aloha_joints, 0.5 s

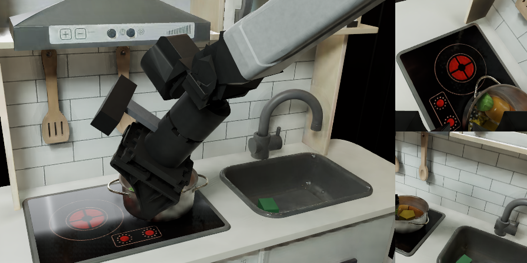R joints 21 104 64 -15 -13 -38, 392 163 45, 44 42 -79, 84 -50 20, 33. Camera -120 342 384, 83 -40 -38, -42 -91 4
[0.364, 1.809, 1.118, -0.259, -0.233, -0.659, 0.44]

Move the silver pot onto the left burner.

[0.362, 1.819, 1.128, -0.262, -0.239, -0.668, 0.44]
